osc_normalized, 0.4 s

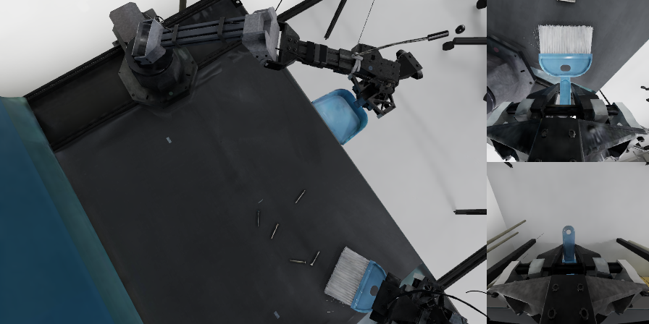R -485 -87 -43, -14 -1 -99, -1 100 -1, 22. L -177 357 97, 3 -5 -100, -86 -50 0, 24. Camera 11 9 792, -10 -15 -98, -85 53 0

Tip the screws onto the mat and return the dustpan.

[0.044, 0.021, -0.023, 0.000, -0.043, 0.005, 1.00, 0.000, 0.000, 0.000, 0.000, 0.000, 0.000, 1.00]
